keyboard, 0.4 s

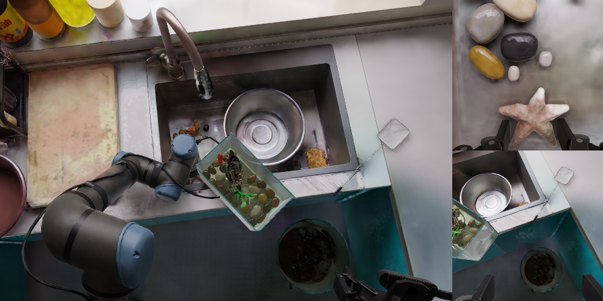R 280 801 -47, 11 88 46, 97 0 -22, 88. L -114 1405 264, 4 99 -10, 98 -2 22, 53. Camera 1216, 0 97 25, 100 0 0

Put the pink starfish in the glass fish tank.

L> a1 w5 i1 x2
